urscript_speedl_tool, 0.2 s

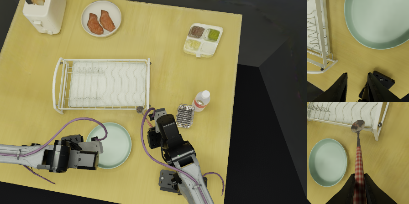R -12 915 136, -43 81 41, 90 32 30, 11. L -289 912 83, -6 94 34, 14 35 -93, 27. Camera 1092, -1 97 26, 100 1 0

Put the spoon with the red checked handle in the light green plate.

speedl(in_tool([-0.079, -0.159, 0.177, 0.90, -0.24, -1.09]), a=5) # right
rq_move(255) # right
speedl(in_tool([0.000, 0.000, 0.000, 0.00, 0.00, 0.00]), a=5) # left
rq_move(177) # left
